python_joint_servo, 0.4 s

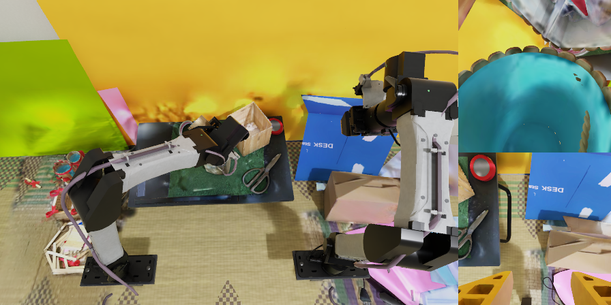R joints -11 76 98 -85 -4 -10, 268 -351 492, 47 -2 -88, 0 -100 2, 43. L joints -52 105 81 -35 -52 95, 369 54 362, 82 24 -52, -50 74 -45, 61. Camera -153 -20 1021, 56 0 -83, -2 -100 -1
right.servo_j([-0.192, 1.321, 1.705, -1.476, -0.065, -0.179])
right.gripper.move(0.043)
left.servo_j([-0.911, 1.840, 1.419, -0.615, -0.913, 1.656])
left.gripper.move(0.061)

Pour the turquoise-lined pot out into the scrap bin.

left.servo_j([-0.937, 1.865, 1.432, -0.610, -1.038, 1.716])
left.gripper.move(0.054)
